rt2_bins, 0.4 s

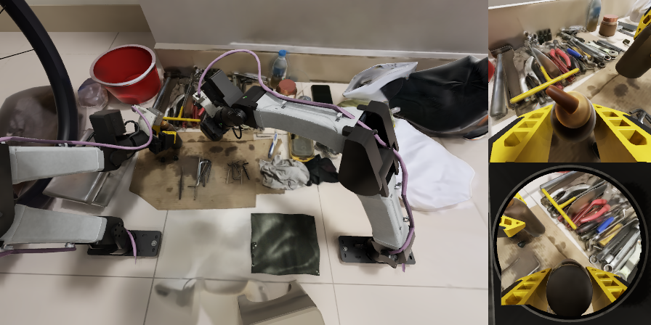R 359 122 116, 39 50 -77, 79 -61 0, 47. L 353 283 85, 71 -50 -50, -57 -82 1, 45. Camera -33 3 613, 46 2 -89, 3 -100 -1

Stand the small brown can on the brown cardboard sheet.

0 127 129 107 128 128 129 248 128 128 128 128 128 128 255
